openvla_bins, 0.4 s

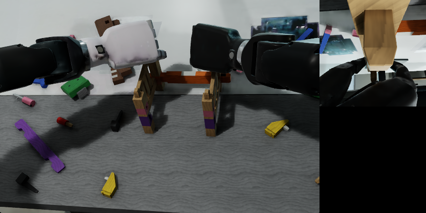R 109 -95 860, 22 -14 96, -97 -6 22, 18, tips 3 92 172, 5 134 184, -7 91 119, -28 92 121, -46 95 119. L -17 -96 887, 27 13 96, 95 -18 -24, 19, tips 14 106 163, 16 151 170, 22 103 108, 41 105 108, 58 110 105. Camera 720, -19 -61 -77

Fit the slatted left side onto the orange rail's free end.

128 128 128 128 128 128 0 128 128 128 128 128 128 128 128 128 128 128 128 128 128 128 133 127 126 128 132 126 0 128 128 128 128 128 128 128 128 128 128 128 128 128 128 128
